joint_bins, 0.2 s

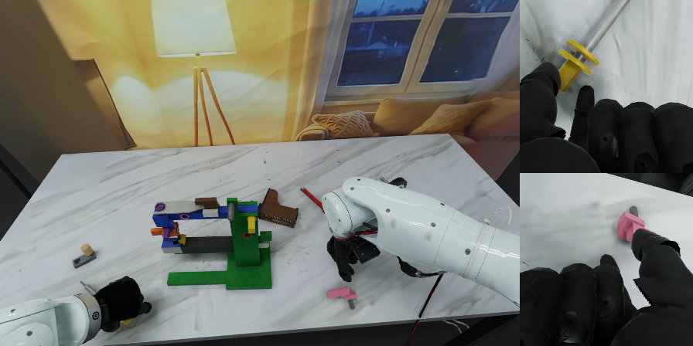R joints -38 -49 15 -88 -34 29 73, 380 -215 65, -59 16 -79, -69 41 60, 28, tips 13 -126 203, 25 -150 200, -1 -111 118, 8 -116 107, 22 -114 97. L joints -63 29 100 -114 95 -22 -12, 319 307 37, -8 26 -96, 85 -49 -20, 28, tips -14 137 198, -4 163 190, -10 125 107, -2 127 93, 8 125 80. Camera 77 -4 704, 72 -1 -70, -4 -100 -2

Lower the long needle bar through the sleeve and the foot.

128 128 128 128 128 128 128 75 128 128 128 128 128 128 128 128 128 128 128 128 128 128 128 125 131 133 134 133 130 133 84 128 128 128 128 128 128 128 128 128 128 128 128 128 128 128
